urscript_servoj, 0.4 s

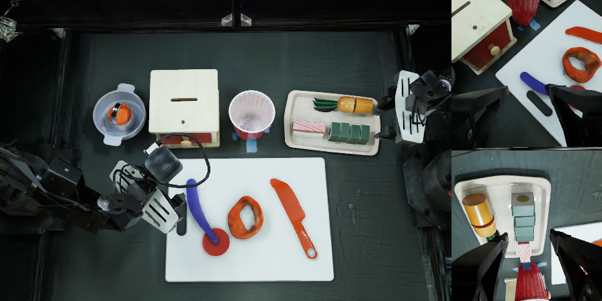R joints -48 -33 58 11 55 135, 118 -301 101, 1 23 -97, -99 12 1, 48. L joints -25 -11 37 43 56 -93, -28 138 143, 42 -42 -80, -71 -70 0, 47. Camera -238 29 991, 32 0 -95, -1 -100 0
servoj([-0.8338, -0.5801, 1.0128, 0.1990, 0.9597, 2.3604]) # right
rq_move(50) # right
servoj([-0.4393, -0.1903, 0.6481, 0.7465, 0.9769, -1.6264]) # left
rq_move(54) # left

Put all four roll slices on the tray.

servoj([-0.8360, -0.5862, 0.9950, 0.1960, 0.9643, 2.3639]) # right
rq_move(54) # right
rq_move(55) # left
